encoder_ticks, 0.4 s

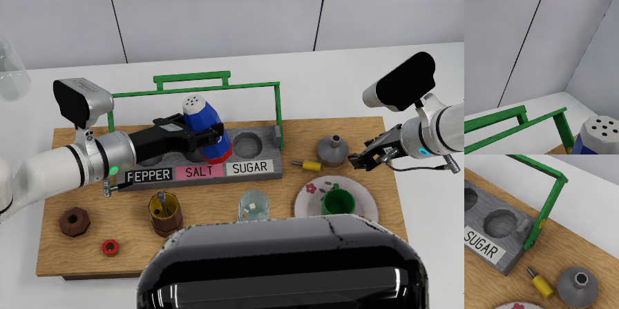R joints 36 66 -135 -93 -111 -44 190, 413 -207 183, 38 27 -88, 59 -81 0, 34. L joints -29 -93 122 66 46 33 -111, 448 44 234, 47 -80 -36, -68 -59 44, 48. Camera -26 35 971, 50 -4 -87, -7 -100 0
2461,2803,507,994,787,1547,4212,34,1722,993,3434,2802,2570,2427,783,48

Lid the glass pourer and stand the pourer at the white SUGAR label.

2461,2804,507,994,787,1548,4212,33,1656,964,3400,2681,2663,2473,1037,4
